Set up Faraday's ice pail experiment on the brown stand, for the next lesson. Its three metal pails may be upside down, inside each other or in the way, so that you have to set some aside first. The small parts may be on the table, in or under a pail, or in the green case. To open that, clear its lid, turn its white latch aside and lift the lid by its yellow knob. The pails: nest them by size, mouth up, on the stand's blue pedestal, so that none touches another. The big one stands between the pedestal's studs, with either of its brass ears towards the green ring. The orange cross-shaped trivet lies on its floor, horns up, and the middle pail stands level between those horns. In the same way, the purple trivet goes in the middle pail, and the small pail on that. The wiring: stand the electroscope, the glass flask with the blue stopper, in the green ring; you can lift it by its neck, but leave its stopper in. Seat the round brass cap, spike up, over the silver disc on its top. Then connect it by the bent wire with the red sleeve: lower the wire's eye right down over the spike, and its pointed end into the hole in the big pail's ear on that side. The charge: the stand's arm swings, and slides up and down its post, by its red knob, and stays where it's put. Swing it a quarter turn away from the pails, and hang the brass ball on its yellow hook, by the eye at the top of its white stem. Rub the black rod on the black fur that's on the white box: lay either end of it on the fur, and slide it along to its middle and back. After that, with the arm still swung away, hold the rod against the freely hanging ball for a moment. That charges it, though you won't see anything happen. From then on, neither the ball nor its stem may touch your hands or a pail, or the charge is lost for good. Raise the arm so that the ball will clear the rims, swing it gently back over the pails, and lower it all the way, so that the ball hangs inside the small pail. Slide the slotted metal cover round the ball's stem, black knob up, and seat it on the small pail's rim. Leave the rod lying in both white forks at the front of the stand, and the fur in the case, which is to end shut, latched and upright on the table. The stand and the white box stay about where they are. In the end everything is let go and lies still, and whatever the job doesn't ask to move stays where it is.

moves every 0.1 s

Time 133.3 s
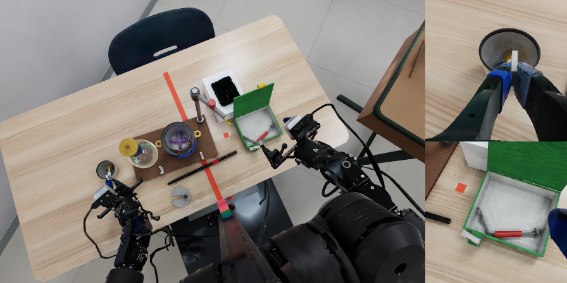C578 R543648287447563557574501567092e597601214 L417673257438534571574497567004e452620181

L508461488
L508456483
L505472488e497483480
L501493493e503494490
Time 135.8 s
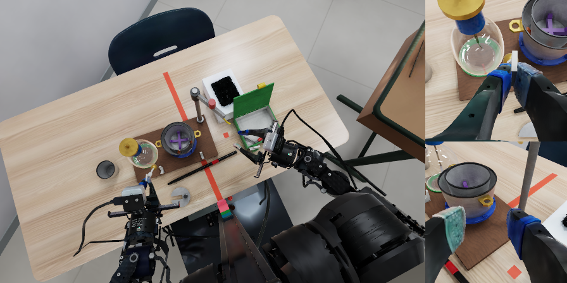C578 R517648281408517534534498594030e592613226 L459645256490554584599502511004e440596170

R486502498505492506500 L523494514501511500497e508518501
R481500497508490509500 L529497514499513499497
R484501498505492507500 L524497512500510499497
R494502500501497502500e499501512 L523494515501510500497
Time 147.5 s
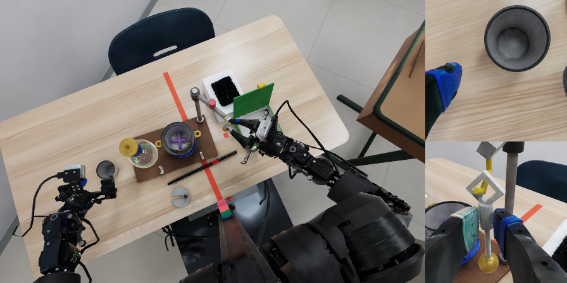C578 R510643291409501542542500591010e589617236 L410674257493583556599499514080e434603187

R499501498
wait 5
R502500502
R504500504
R505501506
R506500506
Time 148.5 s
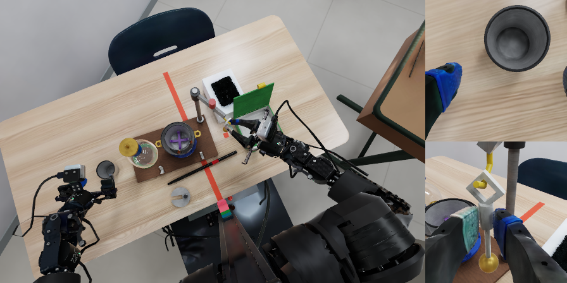C578 R511644291409501541541501591010e589617236 L410674257493583556599499514080e434603187

R504499505
R503499504
R502499503
R502499503
R502499503
R502499503
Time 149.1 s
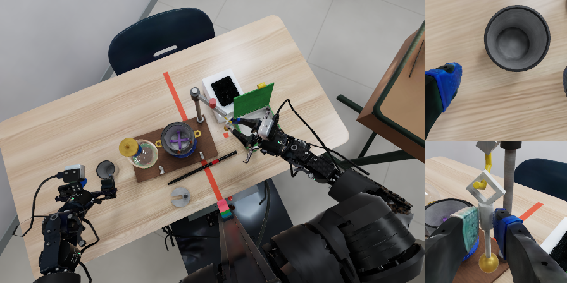C578 R511644292409501541541501591010e589616237 L410674257493583556599499514080e434603187

R501500502
hold
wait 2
R499501499 L501509509
R498503498 L502518518
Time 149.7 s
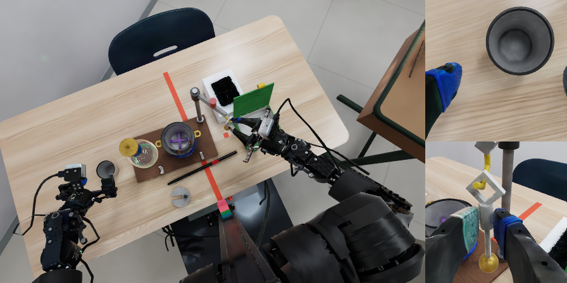C578 R512644292409501542542500591010e589616237 L410675258493583556599500514080e434604188

R499503497 L503520520
R499502498 L502516518
R499501498500500500520 L500510512
R499501498500500500520 L500507509
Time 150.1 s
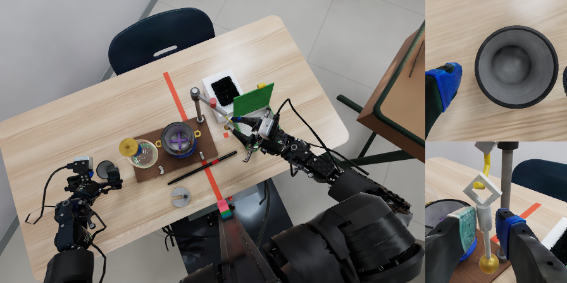C578 R512644292409500542542500591021e589617237 L410682264493583556599499514080e437611195

R499501498500500500515 L500503505
R499501498 L500501502
L499500500500499500460
L499500500500499500460
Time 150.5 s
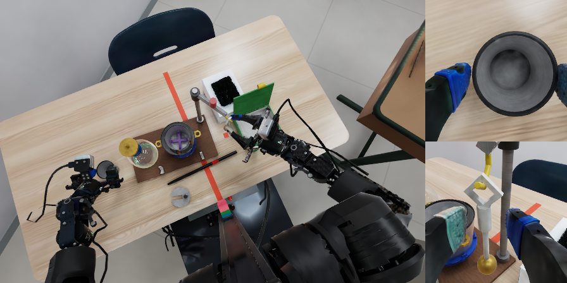C578 R511644292409500542542500591029e589617236 L411683265493583556599499514063e437611196

L499500500500499500474
L499500500501499500480
L500500500501499500479
L500500500500500500479
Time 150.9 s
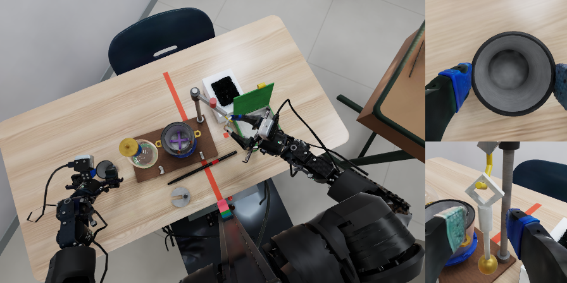C578 R511644292409500542542500591029e589616236 L410683265493582556599499514061e437611196

R513500493 L499489500
R527501487 L500478500
R525502489 L498479500
R518507495496499492500 L495489498
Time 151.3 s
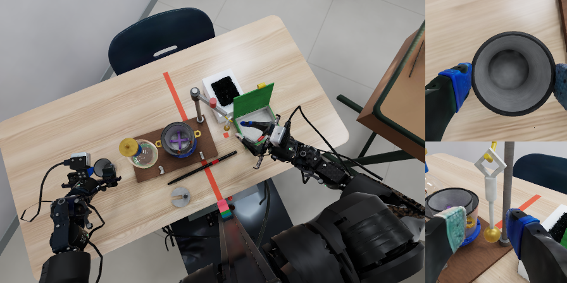C578 R519646288409503542542501591029e593612234 L411677266494582556599498513061e436609194

R517512497492497487500 L497498496
R514514500490496484500 L498499498
R508516501490496484500 L498499499
R506514503490496485495 L498499499
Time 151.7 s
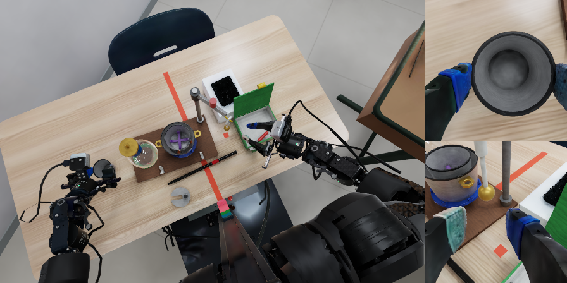C578 R524651288411525537539504592029e598606237 L411677265494583556599499513061e436609194

R507515503490496485495 L498498499
R506513504491495485495 L498499499
R506514504490495484500
R506514503490496485500
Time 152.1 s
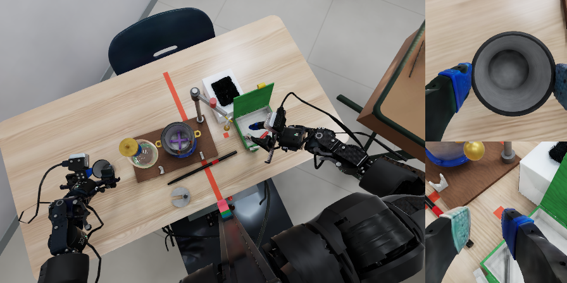C578 R528659289419553525536512593023e598603243 L411677265493583556599499514061e436608193

R506514503491496485500
R507514503490496484500
R508514504490496484500
R508514505491496485495
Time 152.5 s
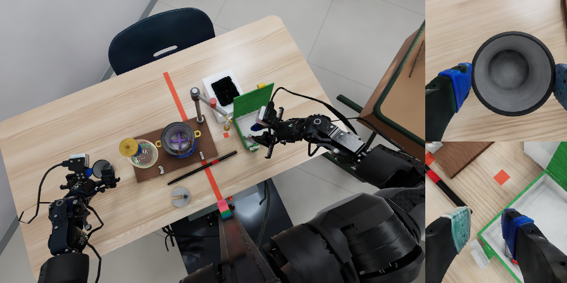C578 R531665290433573511534518592022e596604248 L411677265493583556599499514061e436609193

R507515505490496485495e490504519
R507515504490496485500e488506520
R508515505490496484500
R507514505490497485500
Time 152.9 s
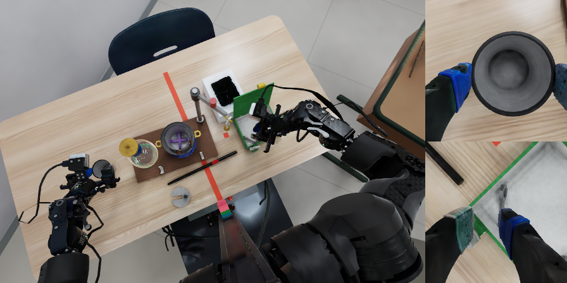C578 R534672291451587495534525591018e591607255 L411677265493583556599499514061e436609193

R505512504491497487500
R504508503495498491500
R502507502497499495500
R502508501497499496500
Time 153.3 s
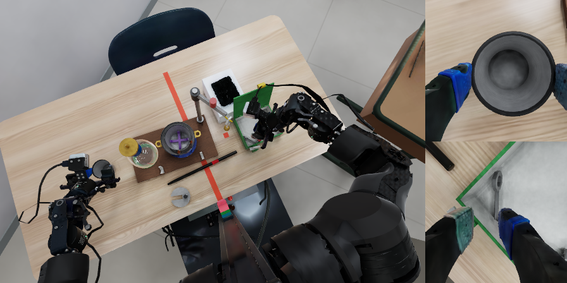C578 R535676291462591487535528590018e586610259 L411677265493583556599499514061e436609193

R501508500497499496500e494499509
R501507501498499496500e495498509
R501506501498499496500
R502506502498499497500
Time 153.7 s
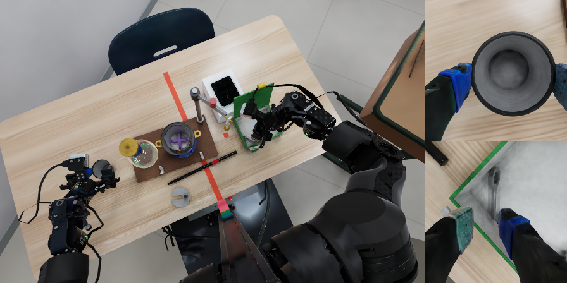C578 R535679291467593483535529589018e584611261 L411677265493583556599499514061e436609193

R500505500498499498500
R502503501
hold
hold
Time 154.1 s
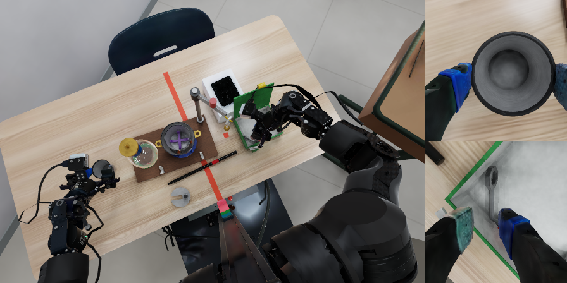C578 R536681291468593482535530589018e582611262 L411677265493583556599499514061e435608193

hold
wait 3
L509477498
L517455495
L520444493
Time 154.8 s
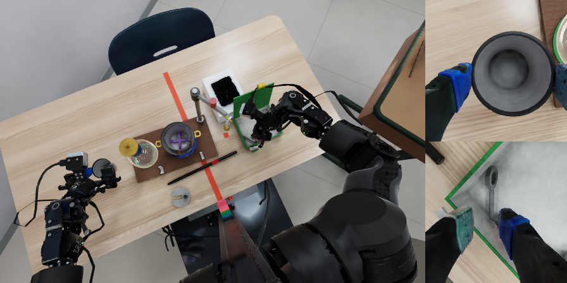C578 R536680291468593481535530589018e582611262 L415669265494583556599497515061e434604189

L518444490
L522447490
L524447493
L533455499
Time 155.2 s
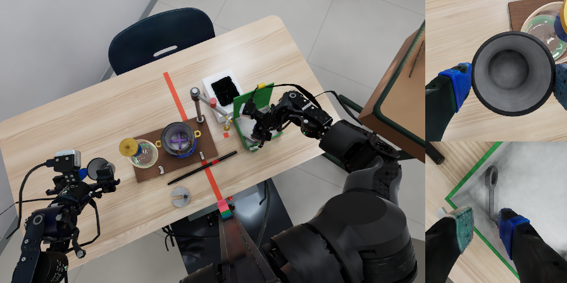C578 R536680291468593481535530589018e582611262 L425645262493583556599498516061e431590182

L540462504
L543476510
L539485515e503532515
L539491517502502499490e505538521
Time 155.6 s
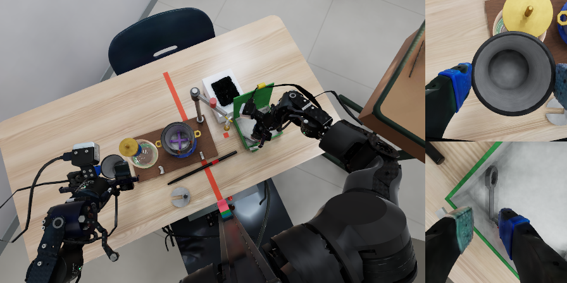C578 R536680291468593481535530589018e582611262 L439637264491584553599500516061e431593185

L530493514503502498490
L528496516503502499490
L530500516
L540500519503503499490
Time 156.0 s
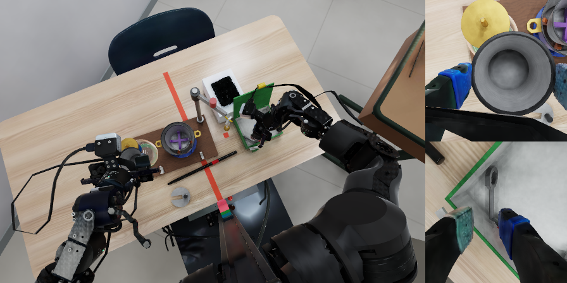C578 R536680291468593481535530589018e582611262 L450638269491584553599500517061e433603193

L529497515503503499490
L526502516502502499490
L526509520e516524527
L533513522e521528530
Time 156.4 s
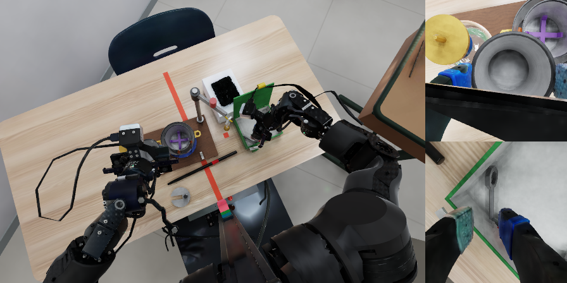C578 R536680291468593481535530589018e582611262 L460640275492583555599500515061e436610202

L525508516
L520514515
L515521520
L518526521
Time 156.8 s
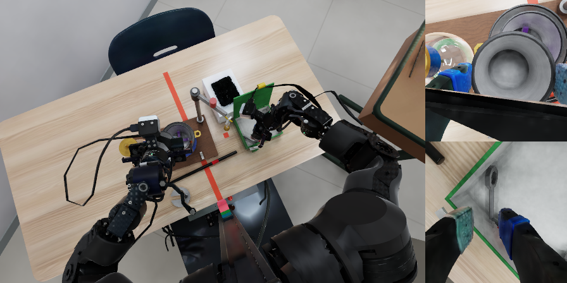C578 R536680291468593481535530589018e582611262 L467647282493583555599499515061e442617209

L514517515e523519507
L511517511e524519502
L510520509
L510521507
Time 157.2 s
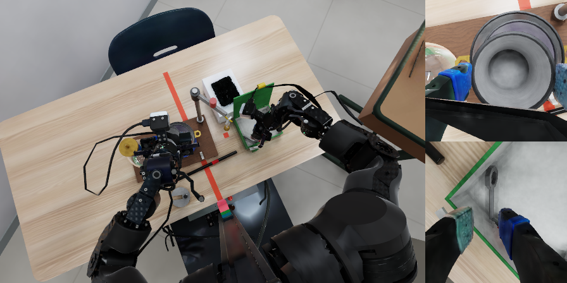C578 R536680291468593481535530589018e582611262 L470654287493583555599498515061e450623211

L507515507
L505510504e516510498
L503509502e517511494
L503509500
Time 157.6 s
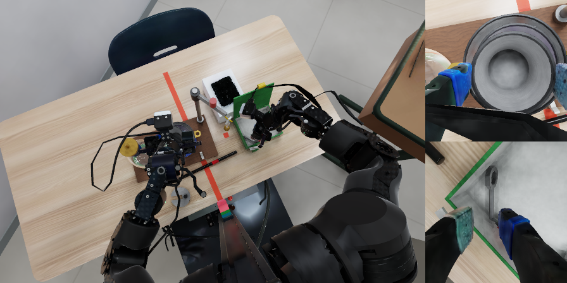C578 R536680291468593481535530589018e582611262 L471658288493583555599498515061e454626210

L504510499
L502507501
L501507501
L501507501e512506495
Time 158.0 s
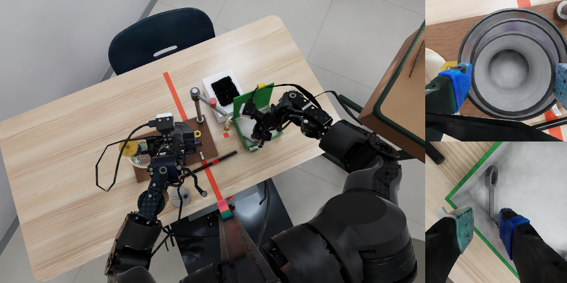C578 R536680291468593481535530589018e582611262 L471662288493583556599499514061e456627209

L502507500e513507495
L504504499
L503501500
hold
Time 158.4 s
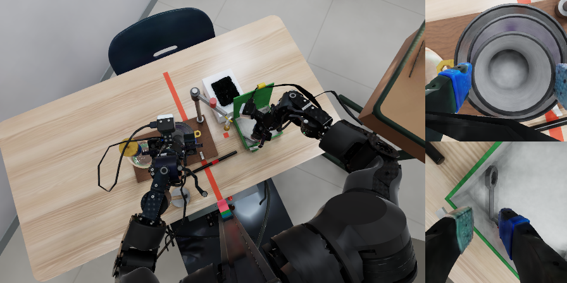C578 R536680291468593481535530589018e582611262 L472663288494583555599498515061e459628208

hold
hold
hold
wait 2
L501503501
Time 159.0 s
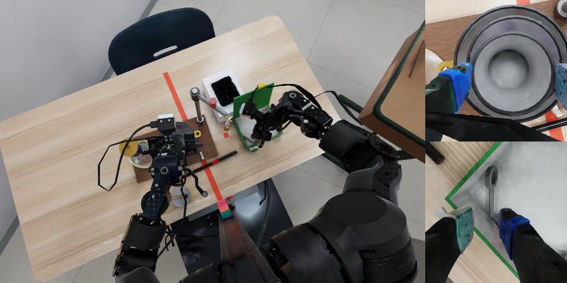C578 R536680291468593481535530589018e582611262 L472663288493583556599498514061e459628208

L501506503
L501505502
L501504500
L502505500
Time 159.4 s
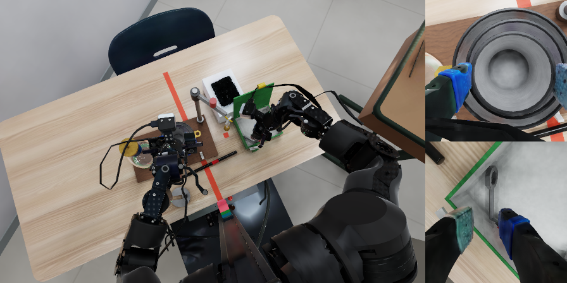C578 R536680291468593481535530589018e582611262 L472664289493583556599499515061e460628209

L501507499e507503496
L502508499e508504496
L501505499
L501502499
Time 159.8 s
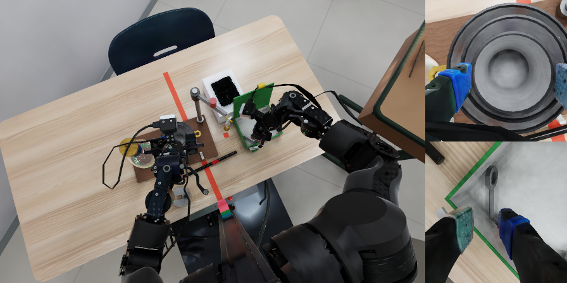C578 R536680291468593481535530589018e582611262 L472667289493583556599498514061e462629208

hold
hold
R498505499 L500501499501500500514
R496510498 L500500500501500500510
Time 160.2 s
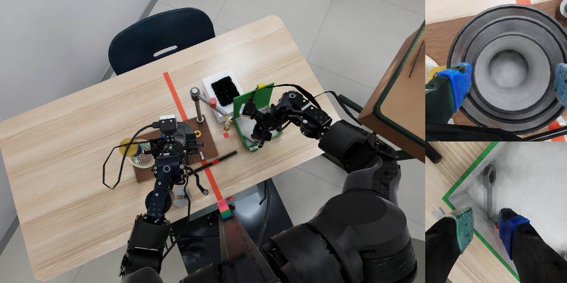C578 R536682291469593482535529589018e582612262 L472667289493582556599498514067e462629208

R494514497 L500501499499500500507
R494514498
R496508499
R498502500
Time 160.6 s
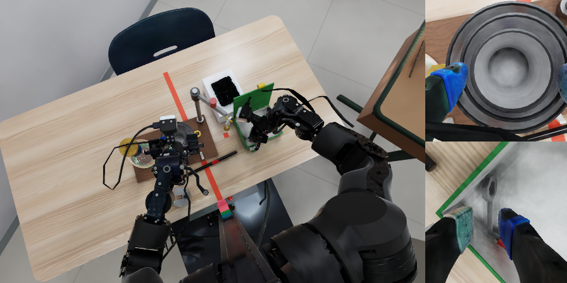C578 R534686290469593481535530589018e579614262 L472667289494583556599498514071e462629207

L501488491
L502476483
Re501494506 L500478486
Re502493507 L498488482507504499500e496499471
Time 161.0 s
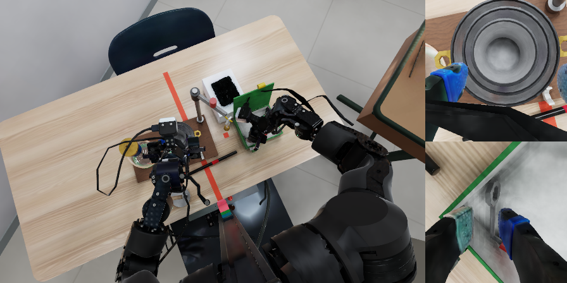C578 R533686290468593481534530589018e579613263 L474659285495581559599497512071e460629203

R502500501 L497491476513508497500e494496454
L498500470512509496489
L496507471511510496489
L496508472512510496488
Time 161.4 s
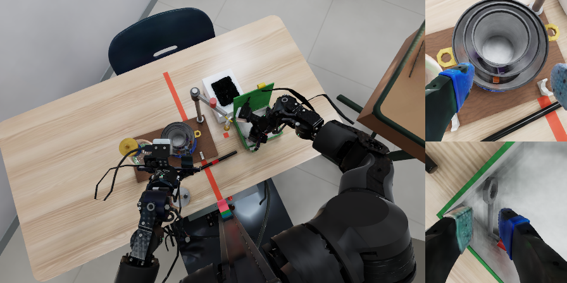C578 R534686290469593481534530589018e579613263 L473656277509565575599491496059e457625186

L495508472512509496493
L496509472511510496491
Re501494506 L495509474511510497493
Re501494506 L494509474511509497491
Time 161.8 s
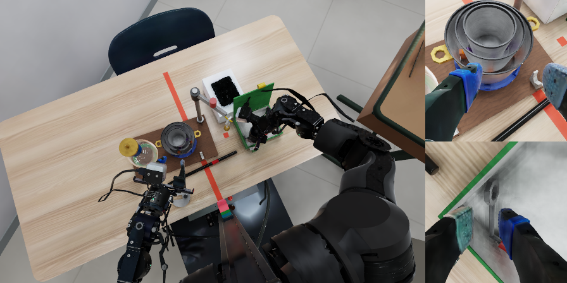C578 R534686290468593481534530589018e580611264 L473655269525545585597487478047e453617174

L495507475512509497494
L494508475512509497491
L494508476512510497493
L494507477512510498491
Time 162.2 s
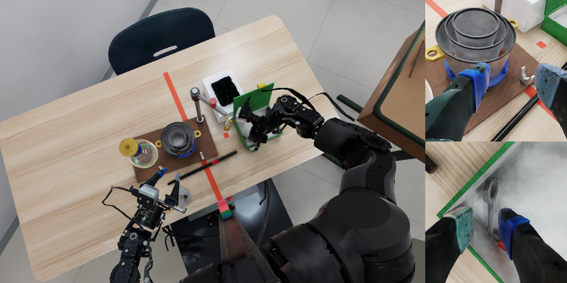C578 R534686290469593481534530589018e580611265 L472656260540524588592488462036e451613171

L495506478513510498494
L497505480512509497500
L496504485510507498500
Re500494505 L497502490508506498500
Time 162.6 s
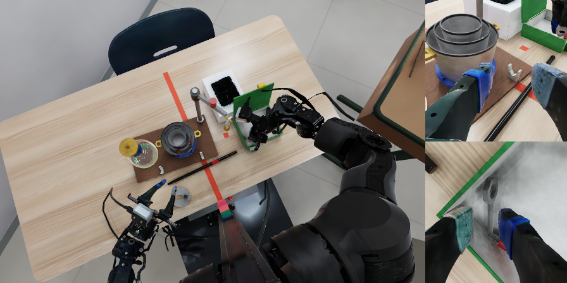C578 R534686290468593481534530589018e580611265 L471657252552508585586493449032e450613172

Re500494506 L498502495505503499500
L499501497504503499500
L500500495505504499500e495502508
L499501494506504499500
